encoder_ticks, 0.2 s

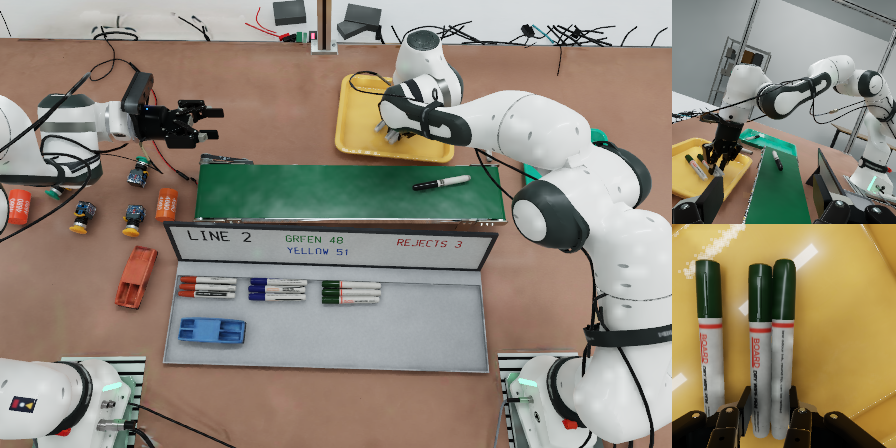R joints 22 54 3 -72 -3 126 68, 673 -204 21, -1 0 -100, -66 -75 1, 34. L joints -9 25 7 -120 -94 89 125, 547 229 258, 0 -100 0, -94 0 34, 76. Camera 7 3 1092, 34 -3 -94, -1 -100 3
2303,2665,2084,1226,2014,3484,2822,34,1950,2337,2126,687,984,3061,3475,76

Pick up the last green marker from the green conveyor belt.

2307,2677,2082,1246,2013,3481,2827,0,1950,2337,2126,687,984,3061,3475,76
